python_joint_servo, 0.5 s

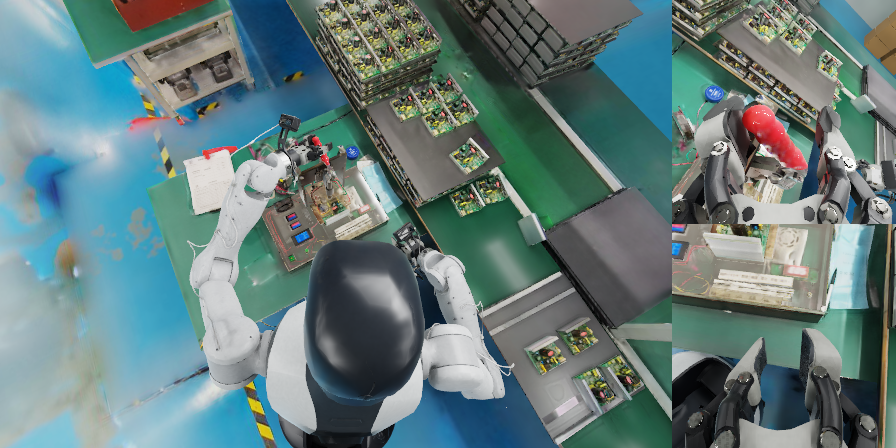R joints -105 -54 94 -125 -54 -21 45, 378 -201 225, 64 51 -58, 63 -78 1, 31. L joints 35 -61 -60 -88 10 5 -45, 613 77 470, 64 -71 -29, -52 -68 52, 60. Camera 77 23 1299, 31 0 -95, 3 -100 1
right.servo_j([-1.832, -0.941, 1.640, -2.182, -0.937, -0.369, 0.780])
right.gripper.move(0.031)
left.servo_j([0.612, -1.068, -1.041, -1.528, 0.183, 0.081, -0.793])
left.gripper.move(0.060)

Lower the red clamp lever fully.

right.gripper.move(0.032)
left.servo_j([0.652, -0.972, -0.954, -1.787, 0.388, 0.017, -0.730])
